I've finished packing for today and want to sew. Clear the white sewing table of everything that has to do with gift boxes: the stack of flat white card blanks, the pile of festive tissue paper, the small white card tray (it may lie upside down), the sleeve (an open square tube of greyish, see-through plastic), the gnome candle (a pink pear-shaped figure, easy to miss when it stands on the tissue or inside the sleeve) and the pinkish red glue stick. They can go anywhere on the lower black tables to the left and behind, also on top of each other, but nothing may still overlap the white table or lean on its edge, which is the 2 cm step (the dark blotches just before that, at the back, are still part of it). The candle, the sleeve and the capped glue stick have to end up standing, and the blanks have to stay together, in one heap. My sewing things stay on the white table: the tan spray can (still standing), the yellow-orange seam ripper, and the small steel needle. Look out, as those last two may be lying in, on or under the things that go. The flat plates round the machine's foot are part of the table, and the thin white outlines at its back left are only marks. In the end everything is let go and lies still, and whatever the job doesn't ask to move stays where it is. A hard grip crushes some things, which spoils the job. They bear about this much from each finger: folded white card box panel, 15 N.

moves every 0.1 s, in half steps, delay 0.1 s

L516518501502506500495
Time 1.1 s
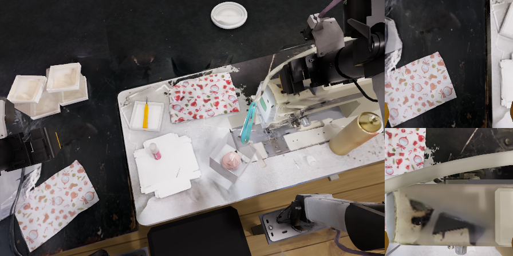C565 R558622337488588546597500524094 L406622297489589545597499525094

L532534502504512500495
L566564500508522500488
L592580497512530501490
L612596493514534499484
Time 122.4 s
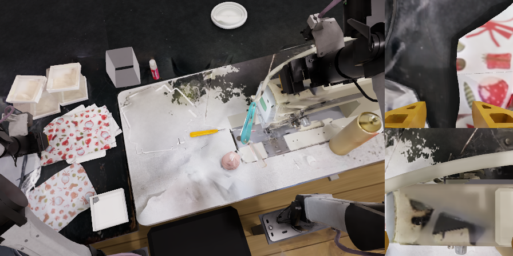C565 R558622337488588545597500525094 L357696331492589544598500518035

hold
hold
hold
hold
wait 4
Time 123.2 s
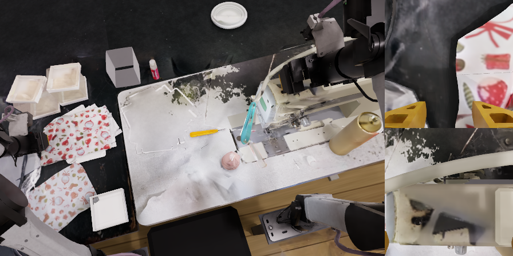C565 R558622337488588545597500525094 L357696331492589544598500518035

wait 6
L503478490
L505456484
L532432472500504498500
L552418469504510500500
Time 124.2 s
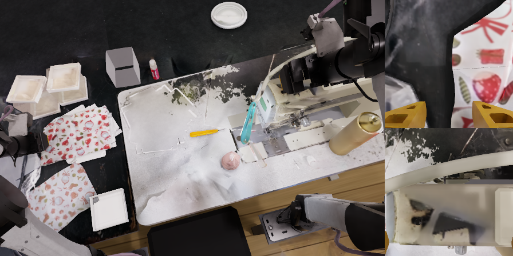C565 R558622337488588545597500525094 L359689329493589544598499517035

L598438464506520500512
L636470462506528498512
L664494464506534494513
L670498466506536494508
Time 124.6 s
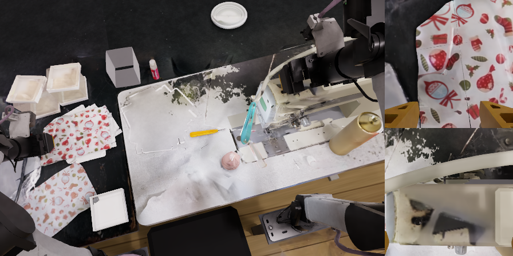C565 R558622337488588545597500525094 L377682324498588548600499507050

L664494464508534494512
L662492464508534496509
L660494464508532494512
L660496462506532494508
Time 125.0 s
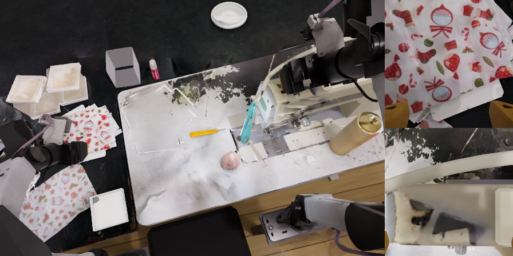C565 R558622337488588545597500525094 L404679319509584553599498486066

L658498461506530492512
L658500461504528492508
L656502459504526492512
L652504459502524494508
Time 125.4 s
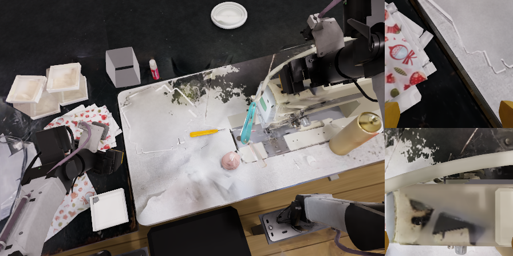C565 R558622337488588545597500525094 L433676314524580555593497464081

L646504457500520496508
L640506460500518498500
L636508460500516498500
L632510460500514500500
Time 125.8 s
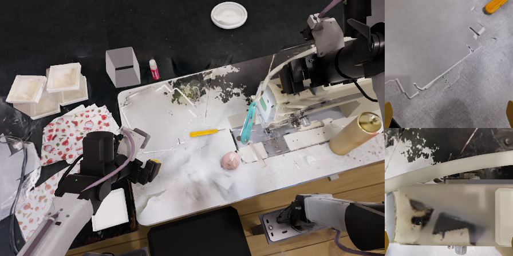C565 R558622337488588545597500525094 L461674309538576553584497445088

L632512462500514500500
L630512464500514502500
L624516469500512504500
L625508479502512504500
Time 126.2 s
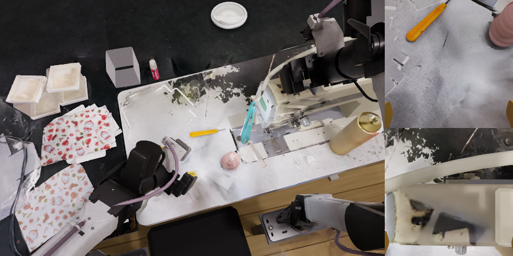C565 R558622337488588545597500525094 L490674299549574546571496429088

L610492493506508502500
L592492501506506502500
L558498505506500504500
L539502508504498504500
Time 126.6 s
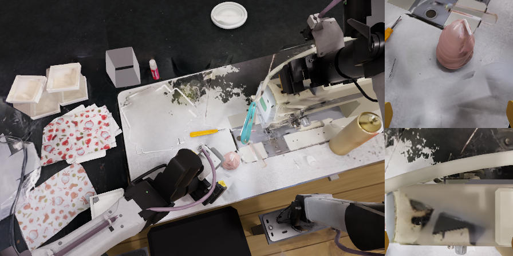C565 R558622337488588545597500525094 L505673297554572543564497424088

L517502513504494504500
L509502515502494504500
L503502514502494504500
L503504514502494504500
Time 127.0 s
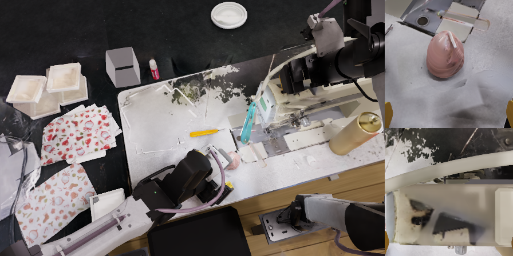C565 R558622337488588545597500525094 L507672297554572544564498423088

L501506512502494504500
L501506512502494504500
L501504510
L500500508
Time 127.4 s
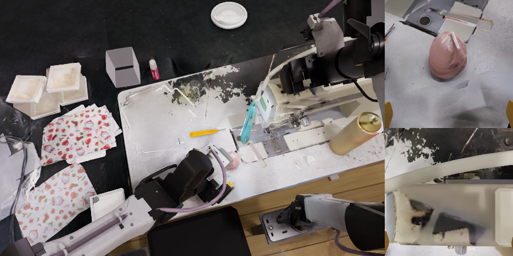C565 R558622337488588545597500525094 L506673298552572545566500425088

L502498504
hold
hold
hold
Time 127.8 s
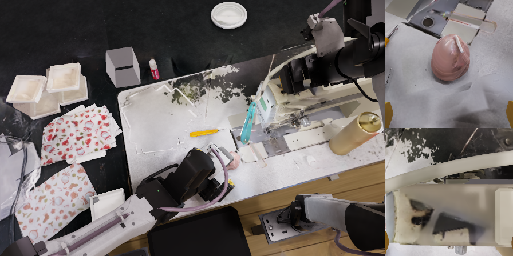C565 R558622337488588545597500525094 L507673298552572546567500425088

hold
L513514511
L527530522
L540552534
L546564539496502502500
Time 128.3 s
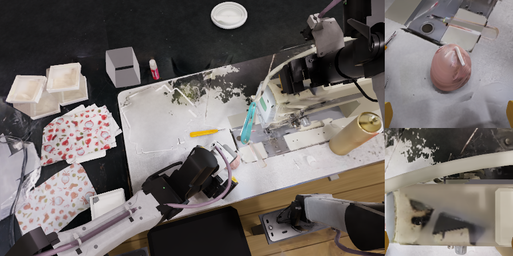C565 R558622337488588545597500525094 L511677302552571547566500425088

L542560534
L534550526
L523534519
L519524515
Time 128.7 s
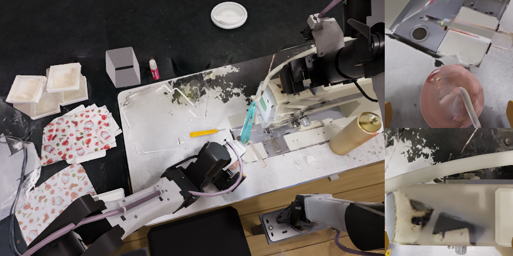C565 R558622337488588545597500525094 L518686308552572546566500425088

L513518509
L510516507
L506512502
L502508500
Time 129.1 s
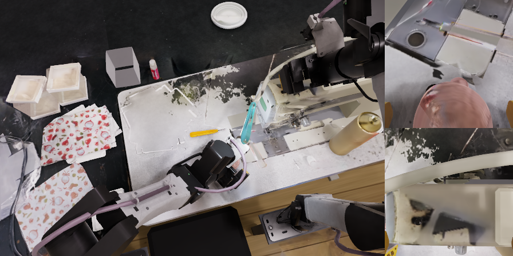C565 R558622337488588545597500525094 L520688310552572546566500425088

L500504498498502500495
L500504498498502500495
L500504498498502500493
L500504498498502500493
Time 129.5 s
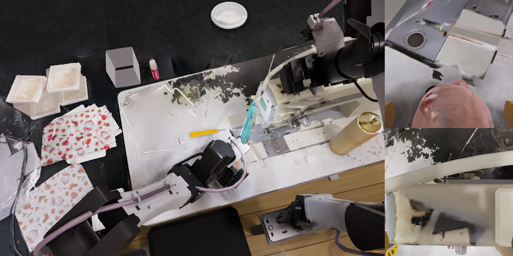C565 R558622337488588545597500525094 L520688310552572546566500425082

L500504498498502500493
L500504498498502502493
L500502498500502500493
L500502498500502500493
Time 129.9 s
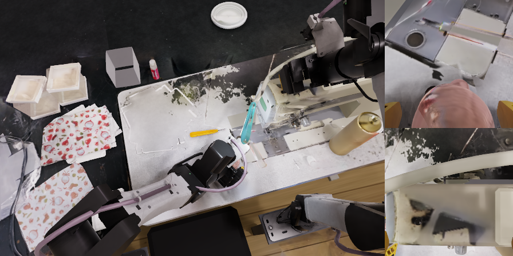C565 R558622337488588545597500525094 L520688310552572546566500425071

L498502496498500500493
L498502496498500502493
L498502496500500502493
L498502498500500502493
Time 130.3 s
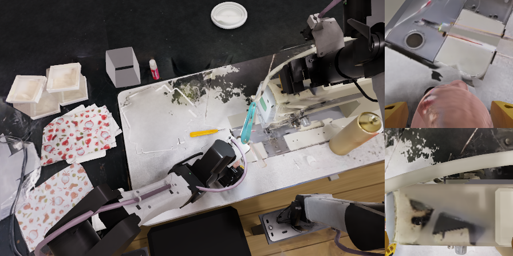C565 R558622337488588545597500525094 L520688310552572546566500425059

L498502500500500500493
L498502500500500500493
L498502498500500500493
L498502498500500502493
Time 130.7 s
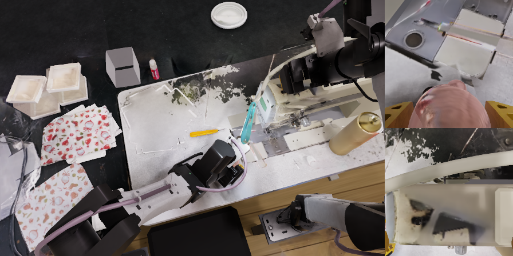C565 R558622337488588545597500525094 L520688310552572546566500425054

L498502498500500502495
L490480495500500500495
L483458487500500500506
L450434463500498500500
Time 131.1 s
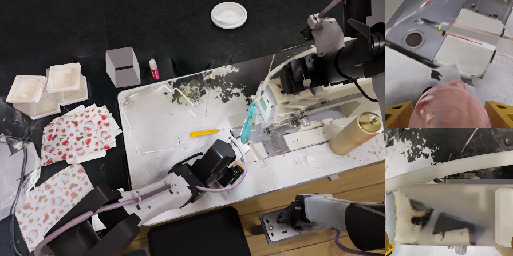C565 R558622337488588545597500525094 L519688308550574544566500425054

L427408446504496496500
L391412456508484494500
L368432476508470492500
L346472499504454496500
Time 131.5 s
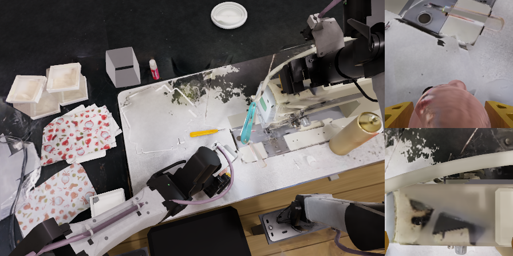C565 R558622337488588545597500525094 L504676300550573547569500428054

L332494512502444500500
L331500518502440500500
L331498520504438498500
L333498518504438498500
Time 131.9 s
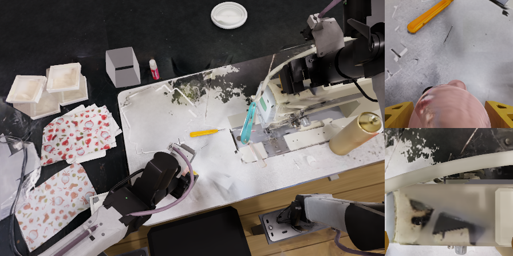C565 R558622337488588545597500525094 L473676302531574560589500455054

L333500516504440500500
L332504512504442500500
L334504510502444500500
L340506508502446500500
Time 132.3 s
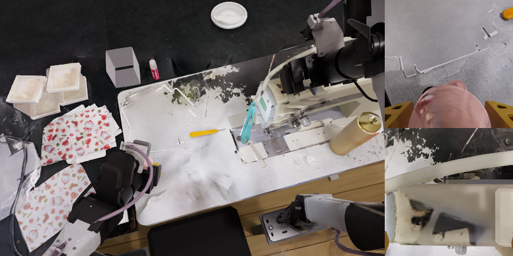C565 R558622337488588545597500525094 L448676305510573568599500485054

L348508505500450502500
L374524502500462500500
L398538502502470500500
L440558498500484500500
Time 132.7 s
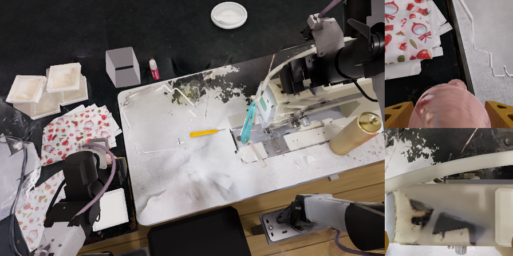C565 R558622337488588545597500525094 L423679307489572569599501515054

L471566492496494500500
L491564490
L497558490
L497550490
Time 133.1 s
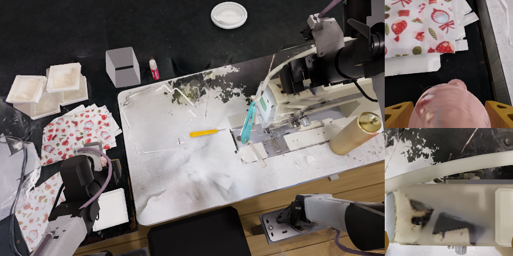C565 R558622337488588545597500525094 L421688307488572568599501516054

L497544490
L498534492
L497526490
L497516490
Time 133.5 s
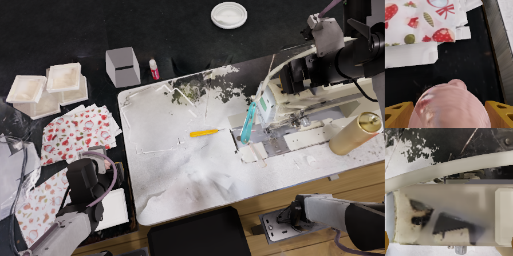C565 R558622337488588545597500525094 L421693307488573568599501516054

L498508492
L498504494
L498504494
L498504494
L498504494
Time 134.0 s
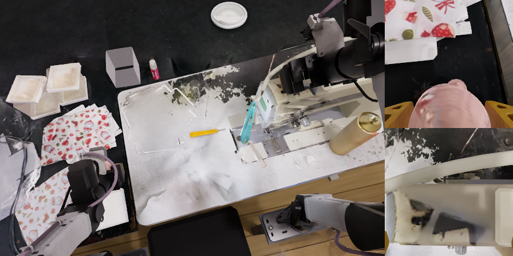C565 R558622337488588545597500525094 L421694307488573568599501516054

L498504494
hold
hold
hold
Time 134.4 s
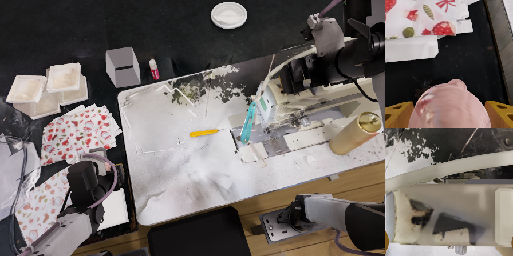C565 R558622337488588545597500525094 L421694306489573568599501516054

hold
L500502498500500500527
L500502498500500500527
L500500500500498500515
